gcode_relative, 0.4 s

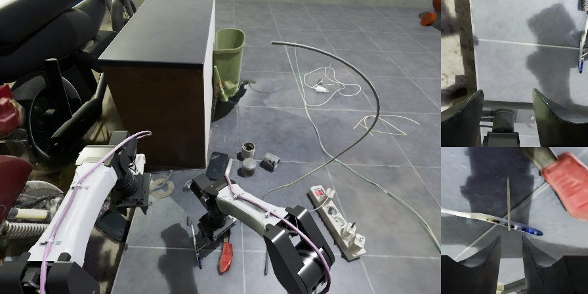R 246 26 65, 0 1 -100, -76 -65 -1, 22. L 269 237 196, 19 1 -98, 12 -99 1, 52. Camera -44 -3 821, 68 0 -74, 3 -100 3

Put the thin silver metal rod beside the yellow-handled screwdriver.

T1 G91 G1 X0.3 Y0.0 Z-0.2 A0.0 B0.0 C0.0 S22.8
T2 G91 G1 X-0.5 Y0.0 Z0.7 A-0.2 B-0.2 C0.0 S52.2
